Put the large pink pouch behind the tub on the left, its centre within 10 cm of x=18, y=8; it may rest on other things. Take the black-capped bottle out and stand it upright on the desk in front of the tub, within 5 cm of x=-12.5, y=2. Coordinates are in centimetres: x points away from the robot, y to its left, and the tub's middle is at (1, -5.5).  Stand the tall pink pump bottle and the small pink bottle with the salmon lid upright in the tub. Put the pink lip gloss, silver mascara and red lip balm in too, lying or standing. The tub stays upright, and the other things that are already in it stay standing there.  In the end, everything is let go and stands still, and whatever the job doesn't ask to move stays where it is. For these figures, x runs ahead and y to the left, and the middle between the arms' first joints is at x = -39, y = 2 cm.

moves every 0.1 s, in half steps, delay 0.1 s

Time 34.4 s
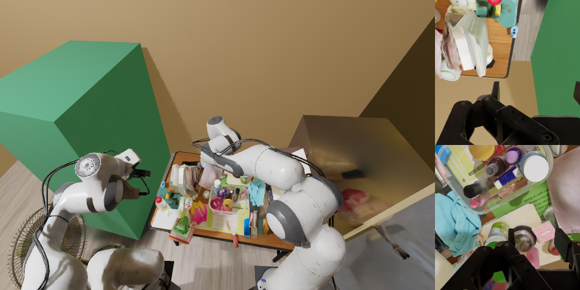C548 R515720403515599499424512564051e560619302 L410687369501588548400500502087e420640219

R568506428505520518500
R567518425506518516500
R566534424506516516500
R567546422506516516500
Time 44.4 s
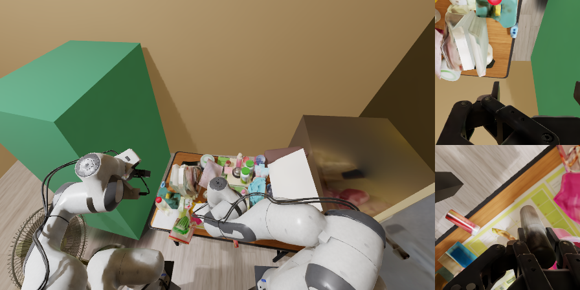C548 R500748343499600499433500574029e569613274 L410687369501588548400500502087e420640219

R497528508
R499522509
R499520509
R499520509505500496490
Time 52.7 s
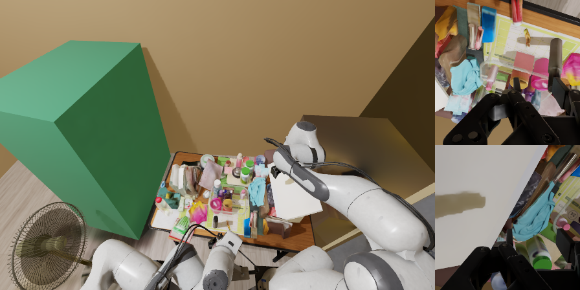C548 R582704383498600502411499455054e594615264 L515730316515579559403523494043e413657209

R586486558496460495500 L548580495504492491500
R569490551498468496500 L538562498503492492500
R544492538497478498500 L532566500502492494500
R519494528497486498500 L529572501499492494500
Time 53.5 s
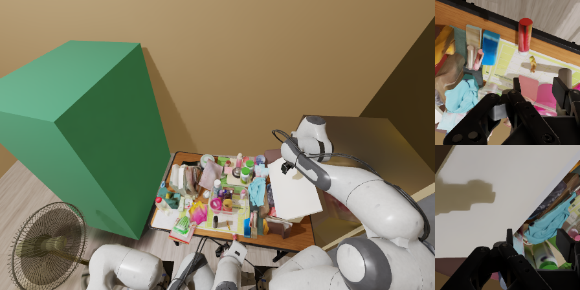C548 R593703388499600501420500441054e592615270 L521751314514578562404525489043e429658207

R504498512 L520548502499494494500
R500500507 L519540504502494494500
L518532505502496494500
L515526506502496494500
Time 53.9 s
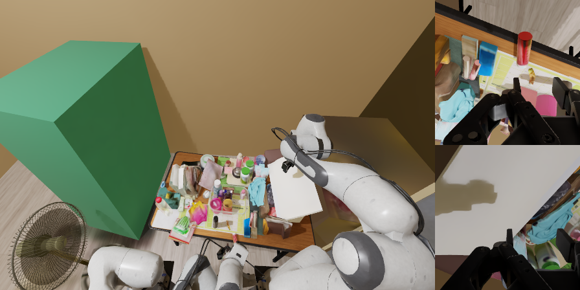C548 R594703390500600500420501440054e591614272 L523757314513578561404525488043e434660207

R497500498 L514522508502496494500
R498500496 L514520508503496495500
R498500496 L514520508503496495500
R498500496 L514520508503496495500
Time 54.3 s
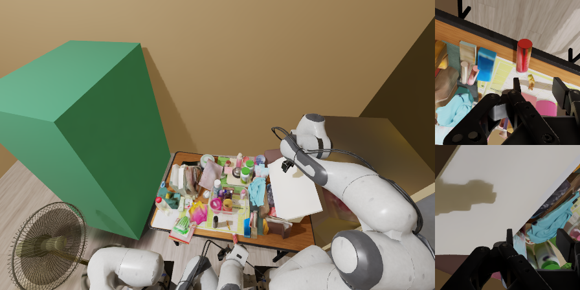C548 R594703390500600500420500440054e591614272 L523761313512578561404525487043e437661207

R498498496 L513514509503498495500
R498498496 L512508511505498493500
R498498496 L511504512505498493500
R500498497 L511502512503498495500
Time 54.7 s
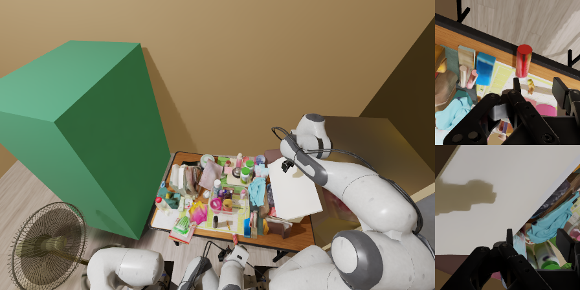C548 R594703390500600500420500440054e591614272 L524763313512578561404525486043e438661207

R500500497 L511500512503498495500
L511500512503498495500
L508500510
L506500509
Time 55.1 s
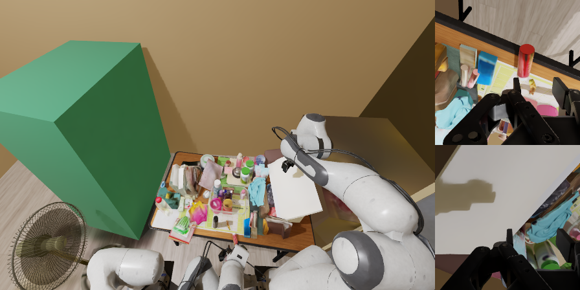C548 R594702390499600501420500440054e591614272 L524763314513578561405527486043e439662207

R500502497 L504498505
R500504497 Le496516492
hold
hold
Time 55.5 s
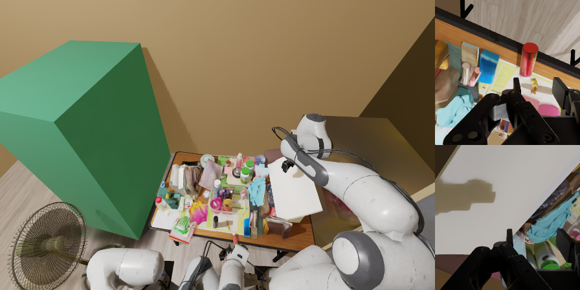C548 R593702390499600500420500440054e591614272 L525763315513577562405528486043e440663207

hold
L495500497
L496502495
L496502495
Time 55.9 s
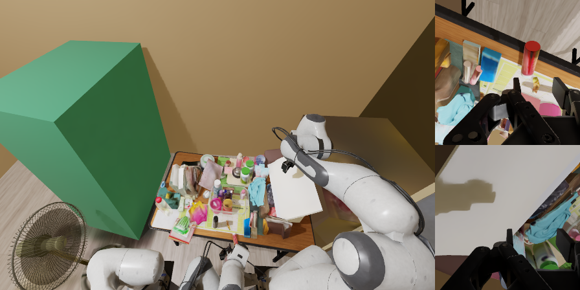C548 R593703389499600500420499440054e591614272 L525763315514577563405528486043e440664207

L496502495
L497500498
hold
hold
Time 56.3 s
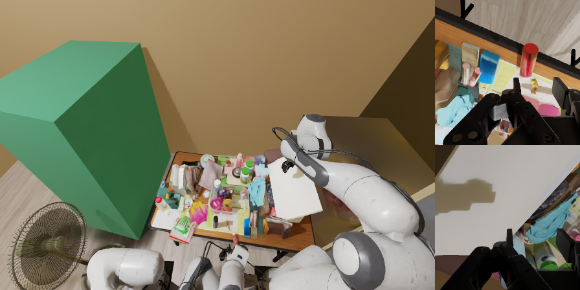C548 R593703389499600500420499440054e591614272 L525763314513577562405528486043e440665206

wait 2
L506518509506500502500
L511536515510498502500
L516548519513498502500
L521552522513496499500
L523546523510496497500
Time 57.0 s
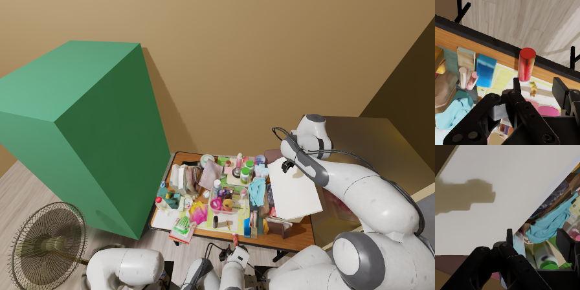C548 R593702389499600500420499440054e591614272 L525768315511575565404525487043e442668205

L522540521508496496500
L521528515506498495500
L522524511505498493500
L521520508503498492500
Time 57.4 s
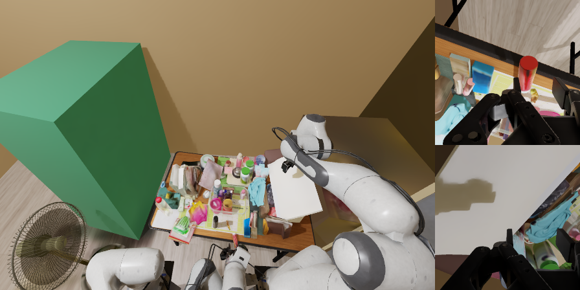C548 R593703390499600501420500440054e591614272 L526772318510574567404524487043e445674205

L520522507501498491500
L520522507501498491500
L520524507500498493500
L518518505502500494500
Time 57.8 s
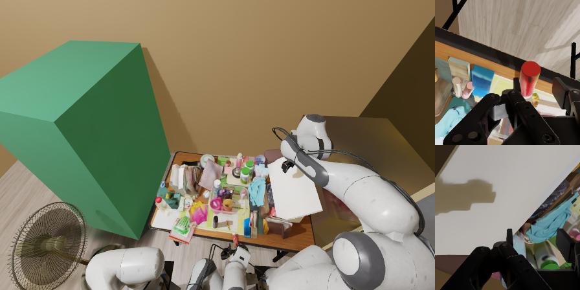C548 R593703390499600501420500440054e591614272 L527775319510574567404525486043e448675205

L518512503502500494500
L516508502502500494500
L516506499502500494500
L514504500502500494500
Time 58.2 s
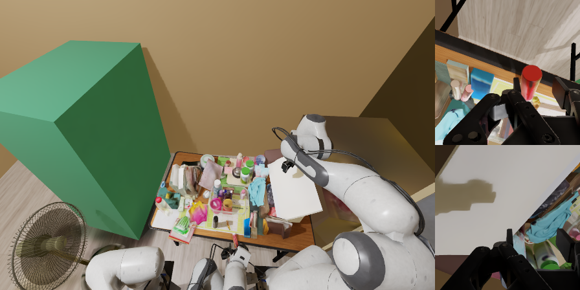C548 R593703390499600501420500440054e591614272 L527776319509574567404525486043e450676206

L514504500502500494500
L512504501500500493500
L507504500
L504502498
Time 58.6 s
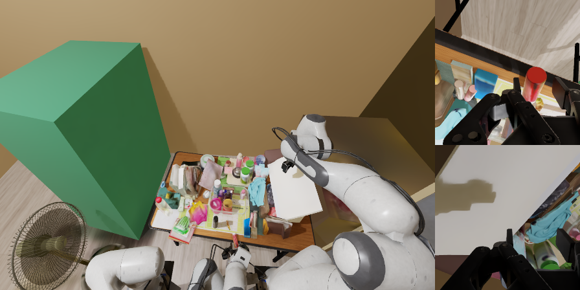C548 R593703390499600501420500440054e591614272 L528777319511573568404527487043e450676206

L501502496
L500500493
L499500494
L498500496
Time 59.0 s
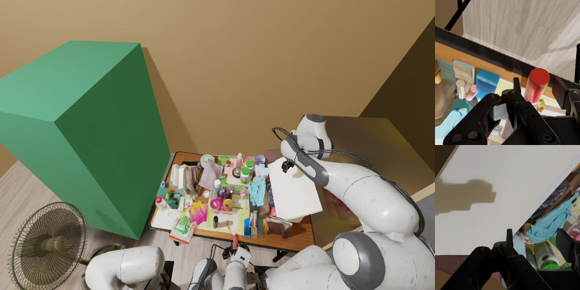C548 R594703390499600501420500440054e591614272 L529777319512572568405528487043e451676206

L498500496
L497500498
L496500499
L496498502
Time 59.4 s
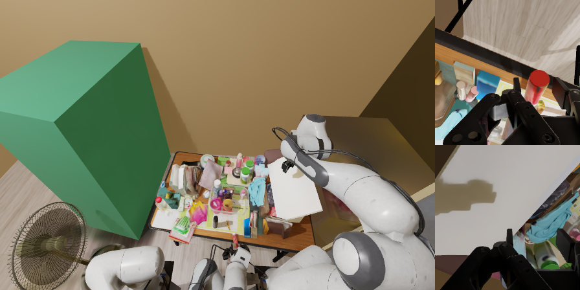C548 R594703390499600501420500440054e591614272 L529777319512573567405528487043e451676206

L496498502
L496498502
hold
hold
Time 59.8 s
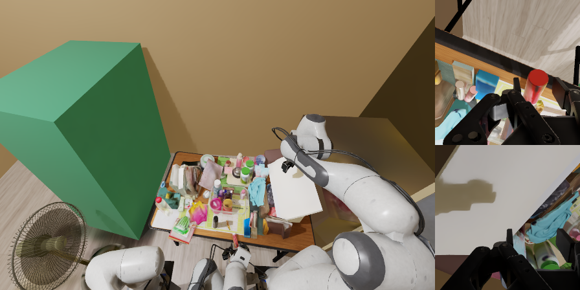C548 R594703390499600501420500440054e591614272 L529777319512573567405528486043e451675206

hold
hold
L500500500502500501460
L500500500502500501460
L500500500502500501460
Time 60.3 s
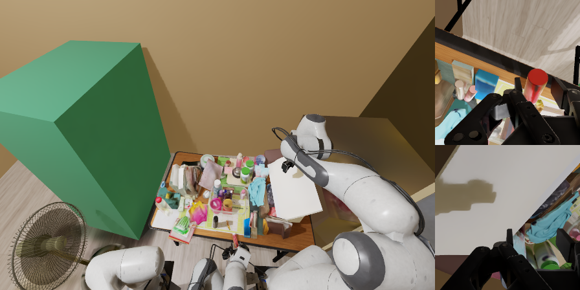C548 R594703390499600501420500440054e591614272 L529777319512573567405528486031e451675206

L500500500502500501469
L500500500502500501478
L500500500502500501478
L498464528499500502478
L494428557
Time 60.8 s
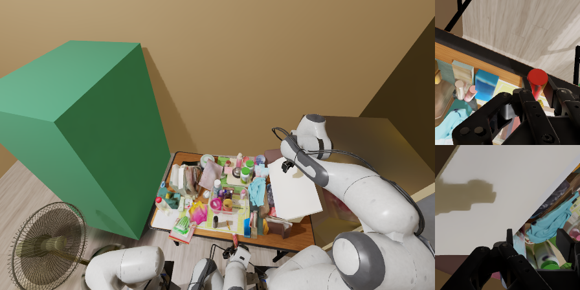C548 R594703390499600501420500440054e591614272 L529777319512573567405528486022e452674207

L497396567483502500490
L502382560466502500490
L506388543448502500490
L506400529437500499490
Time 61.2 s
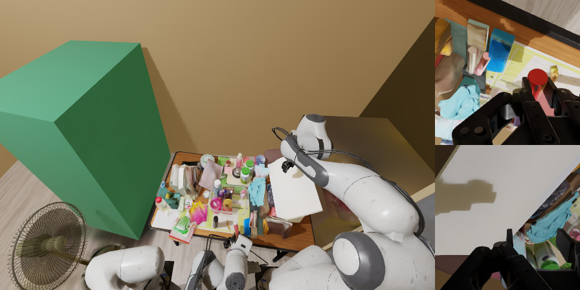C548 R594703390499600501420500440054e591614272 L530759330513576564405529486022e453663213

L510410524432502499490
L511416522432504499490
L520428538432506499490
L528434557435506498490
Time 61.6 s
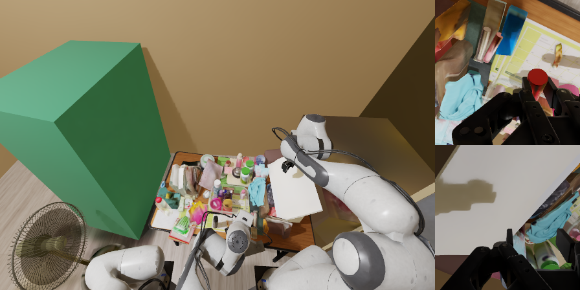C548 R594703390499600501420500440054e591614272 L531744335514591539405524478022e455641228

L532452576442506496490
L534466587449504496490
L534476590455504495490
L529484562466506496490
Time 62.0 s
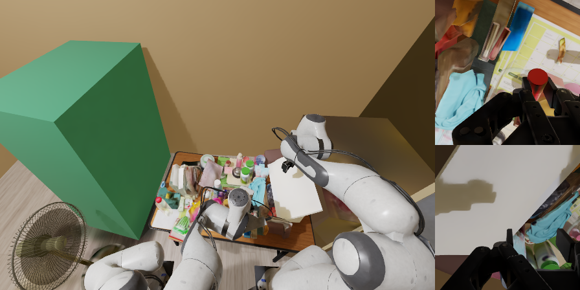C548 R594703390499600501420500440054e591614272 L533738347514598516406518472022e460630248

L532484562469506495490
L533484565469506495490
L533484577468506497490
L524482566475506497490
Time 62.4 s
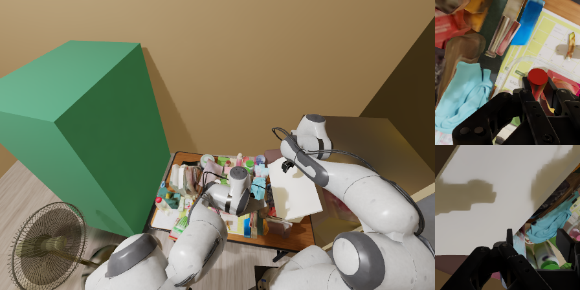C548 R594703390499600501420500440054e591614272 L537738357516599502406516470022e465627264

L520502565478506497490
L521524561478506497490
L522540559480506498490
L519560550484504498490
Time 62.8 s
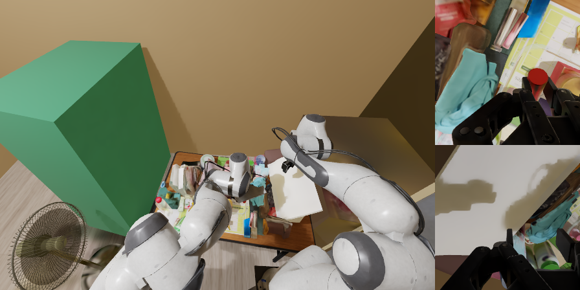C548 R594703390499600501420500440054e591614272 L539740365517598491406514470022e471629276

L516576540491504499490
L514588529
L513588519
L512578521
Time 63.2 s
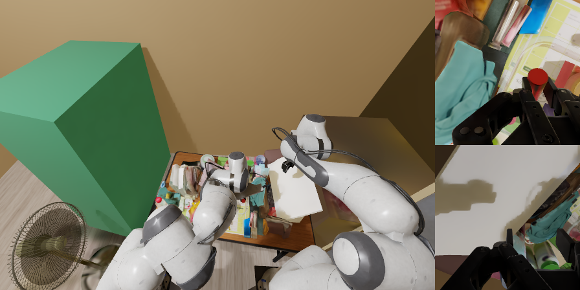C548 R594703390499600501420500440054e591614272 L539752368517598486406512469022e478634283

L513564524
L513538526
L513528526
L516522526503502495490e524528507
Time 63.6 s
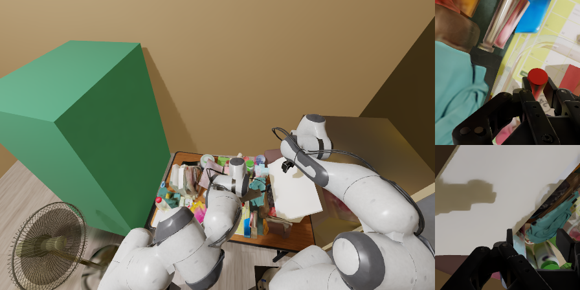C548 R594703390499600501420500440054e591614272 L539761367515598486405510470022e483640283

L514520525503502495490e521526508
L514520525503502495490
L513520524
L513520524503502495490
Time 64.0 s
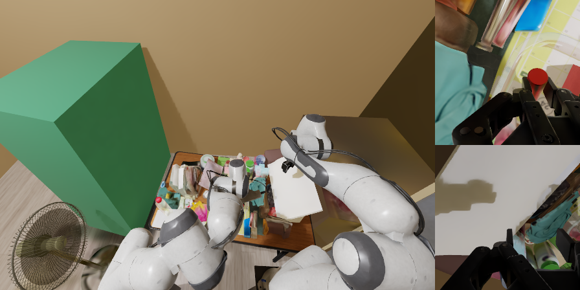C548 R594703390499600501420500440054e591614272 L539764368516598486405511470022e485642283

L513518524503502495490
L514516525503502495490
L515510523503502495490
L515504523503502495490
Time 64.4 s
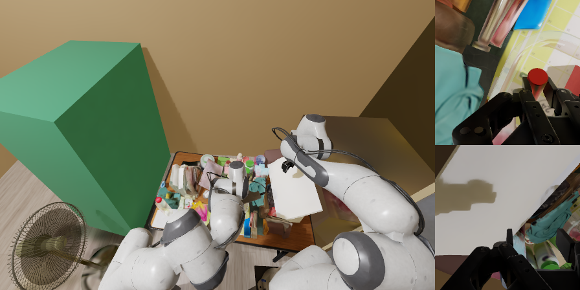C548 R594703390499600501420500440054e591614272 L539767368515598486405511470022e486643283

L514500522503502495490
L514500522503502495490
L514500522503502495490
L511500520
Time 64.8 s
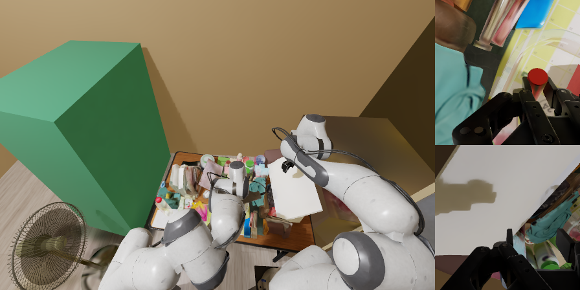C548 R594703390499600501420500440054e591614272 L540767369516598487405512470022e487644284

L507500515
L504500508
hold
hold
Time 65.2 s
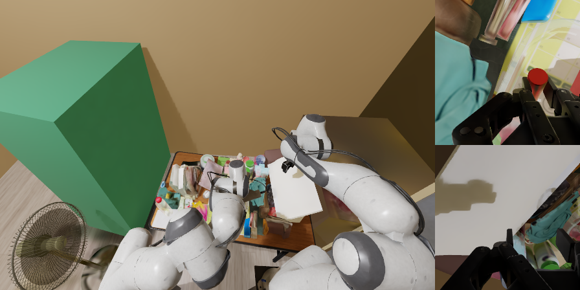C548 R594703390499600501420500440054e591614272 L541767371517598488405513471022e487645285

hold
hold
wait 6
L498500496500500500514
L498498496500500500506
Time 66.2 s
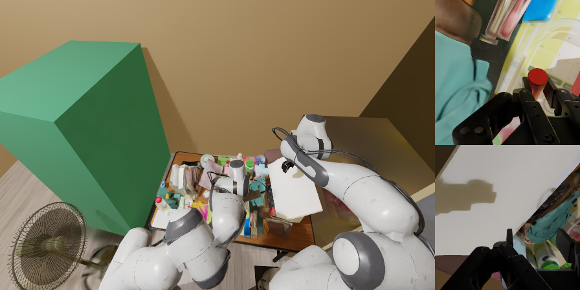C548 R594703390499600501420500440054e591614272 L541767371517598488405513471022e487645285

L498498496500500500506
hold
hold
hold
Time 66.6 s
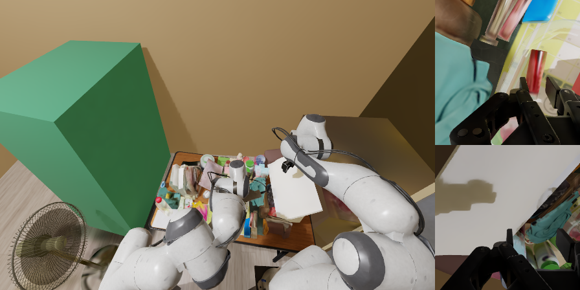C548 R594703390499600501420500440054e591614272 L541768371517598488405513471028e487645285

hold
hold
hold
hold
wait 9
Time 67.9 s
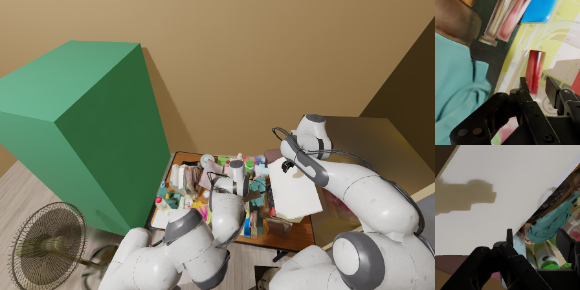C548 R594703390499600501420500440054e591614272 L541767370518598488405513471028e486644284

hold
L497458500
L494414498502504501500
L492402490511514505500
L491406474519522508500
L490434461525526510500
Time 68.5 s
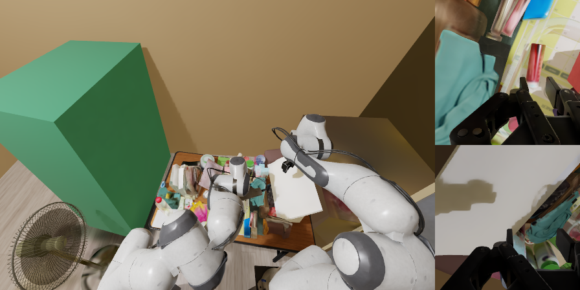C548 R594703390499600501420500440054e591614272 L541755372517598493404515478028e483640280

L490460461531528512500
L488478465534532514500e475486421
L486484471536534515500e480494420
L486484478538534515500
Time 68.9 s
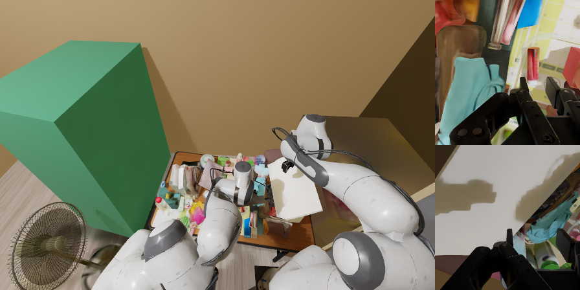C548 R594703390499600501420500440054e591614272 L541749365513599506401513494028e477635270

L485482482541534514500
L488484482542534513500
L489484480542534513500
L493488475544532511500
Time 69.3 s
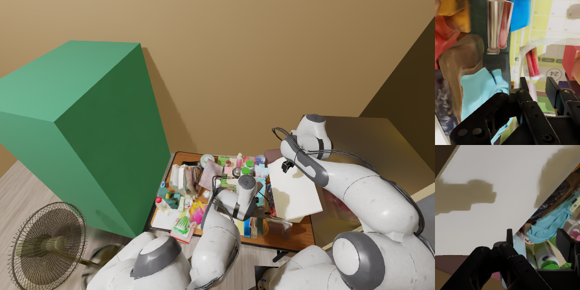C548 R594703390499600501420500440054e591614272 L542747360512596523401510513028e473634259

L494490474546530511500
L500498466550528506500
L504504459550526501500
L516518453551522497500
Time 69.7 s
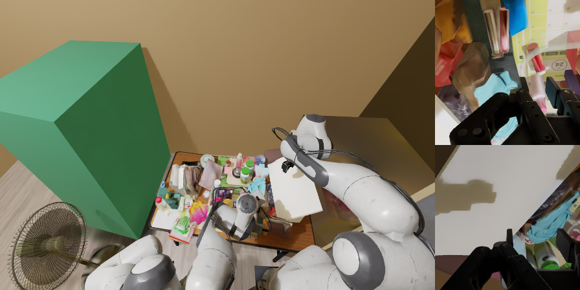C548 R594703390499600501420500440054e591614272 L543746353517590541405505530028e469635249

L523530453549518493500
L518528471540512496500
L519534491530506499500
L520534507520500499500
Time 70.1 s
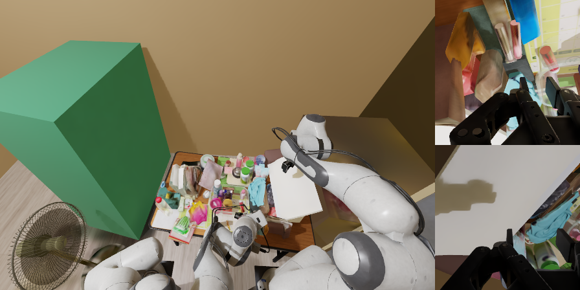C548 R594703390499600501420500440054e591614272 L546750345525581554408503538028e468639241

L525534513516496499500
L528534515511494498500
L531530515510494497500
L532528513510494497500
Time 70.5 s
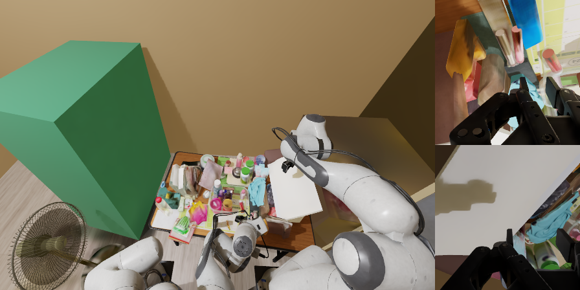C548 R594703390499600501420500440054e591614272 L547754344525577559408500539028e471644238

L531526512508494496500
L528526512508492496500
L526526511508492496500
L526526511508494496500
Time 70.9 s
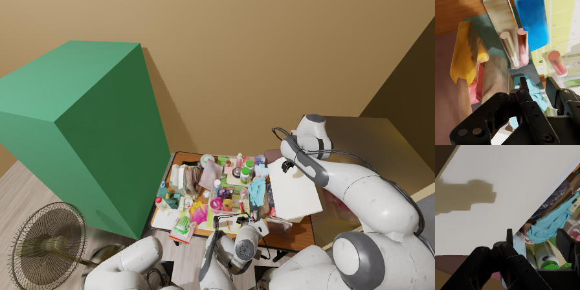C548 R594703390499600501420500440054e591614272 L549756344525576560408500539028e473648237

L524522512507494497500
L518518513505494496500
L517514514505494496500
L515514513502494497500
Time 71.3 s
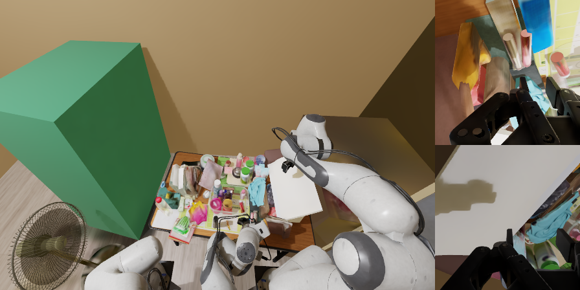C548 R594703390499600501420500440054e591614272 L550758344525574562408499538028e475651235

L516512512502494497500
L516512512502496497500
L513512509
L510510507
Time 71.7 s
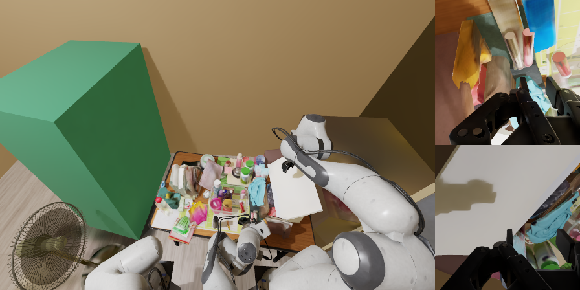C548 R594703390499600501420500440054e591614272 L551759345525574562407500537028e476652235

L505504503
hold
hold
L500496497
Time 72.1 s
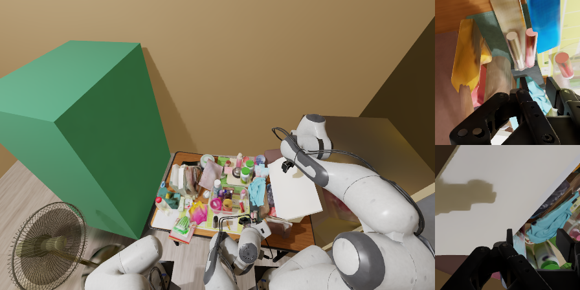C548 R594703390499600501420500440054e591614272 L552760346525573563407500536028e477654235

L498496496
L498498496
L498498496
L498498496
L498498496
L498498496
L498498496
L505516503510496492518
L513532509522492486518
L518550520530488482515
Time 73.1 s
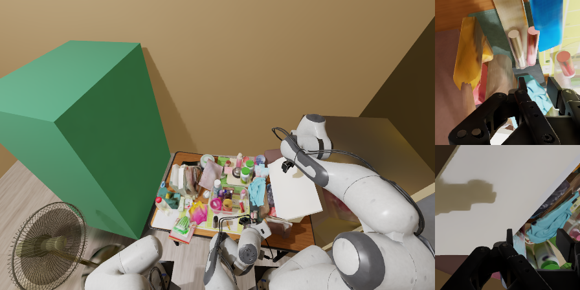C548 R594703390499600501420500440054e591614272 L553760345527571565406503535040e478658234

L523564533534486483505
L521552537531490487500
L521546544525494493500
L521536544518498495500e534584504
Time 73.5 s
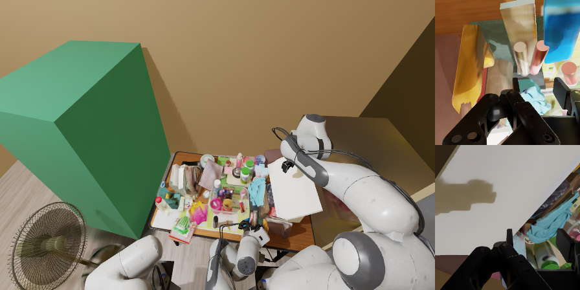C548 R594703390499600501420500440054e591614272 L554767347527562574405505530045e481670229

L519524535511500495500e528550515
L520524534505500496500
L519524533
L518524530
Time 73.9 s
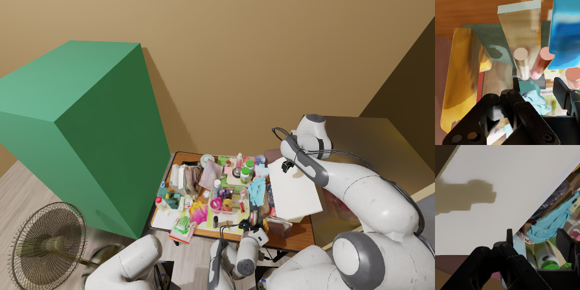C548 R594703390499600501420500440054e591614272 L555771350528558576405507529045e484677230

L514518525
L513518524
L512518521504502505500
L512520521504504505500
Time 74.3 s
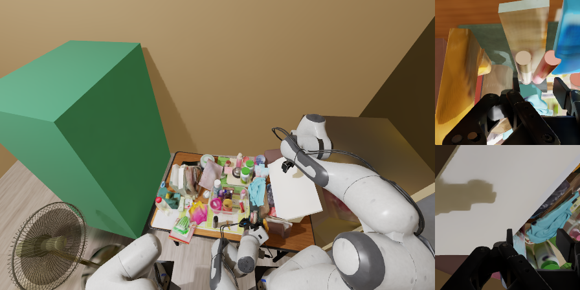C548 R594703390499600501420500440054e591614272 L556772353528558576405508529045e487678233

L512522521504504505500e519518521
L509520521
L511516520
L510514514
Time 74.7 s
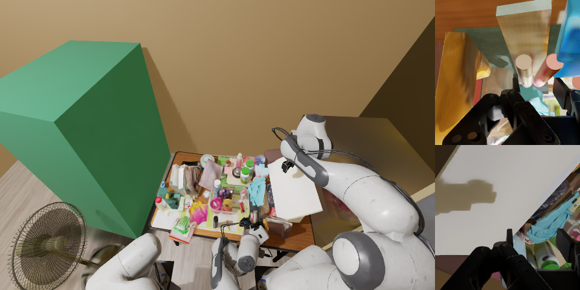C548 R594703390499600501420500440054e591614272 L556774354528558577405506530045e488679234

L509510511
L510510510
L509510509
L508508510
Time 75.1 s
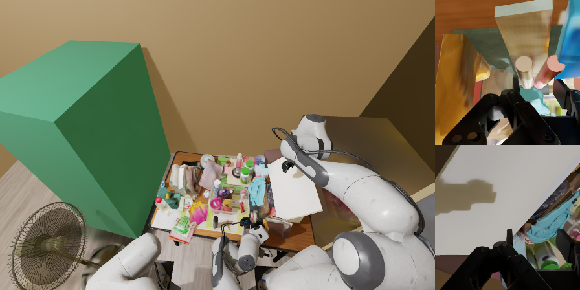C548 R594703390499600501420500440054e591614272 L557774354528558576405505530045e489679235

L506506509
L503504507
hold
hold
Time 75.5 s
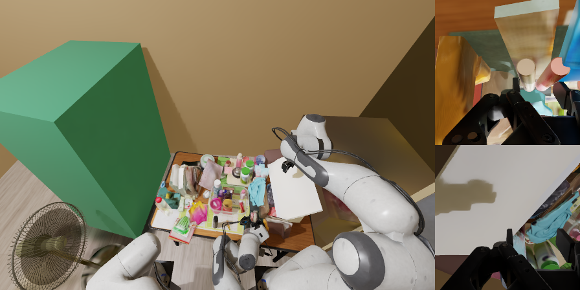C548 R594703390499600501420500440054e591614272 L558775356528558577405505531045e490680236

hold
hold
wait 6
L500498497500500500460
L500498497500500500460
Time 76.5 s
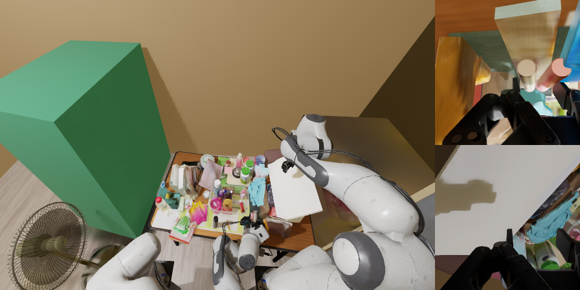C548 R594703390499600501420500440054e591614272 L558776356528558577405505531042e490680236

L500498497500500500460
L500498497500500500467
L498498499500500500468
L498498499500498500468
